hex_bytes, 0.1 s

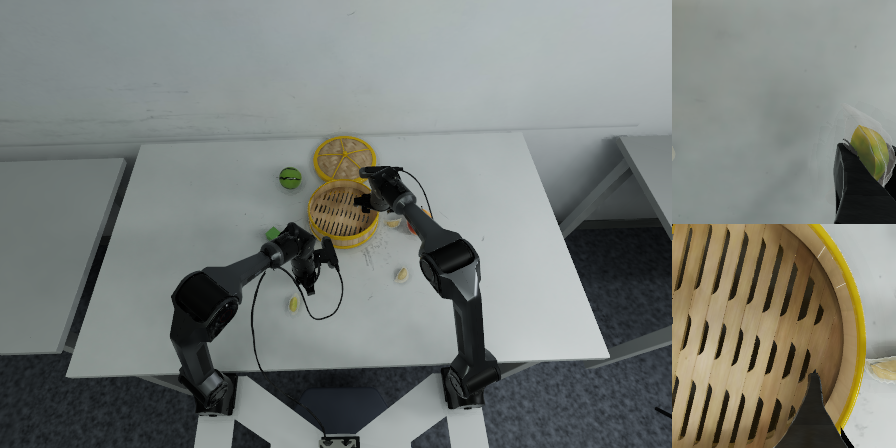R 108 909 600, 1 96 28, 100 -2 1, 53. L -98 949 396, 0 100 -2, 30 -1 -95, 17. Camera 996, -1 86 52, 100 2 0

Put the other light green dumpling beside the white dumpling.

8008008008008008007617B97858057FF800725E1B
